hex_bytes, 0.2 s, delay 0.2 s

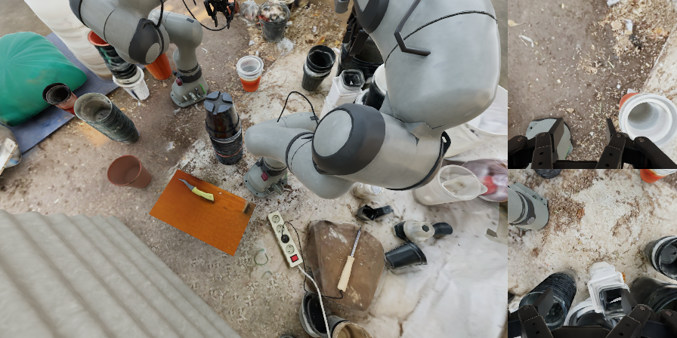R 304 425 580, 0 100 -1, 13 1 99, 88. L -153 582 984, 0 100 1, 97 0 -25, 58. Camera 863, 0 93 36, 100 0 0

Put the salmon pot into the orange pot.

80080080080080080000080355A7317F980E6A47C6
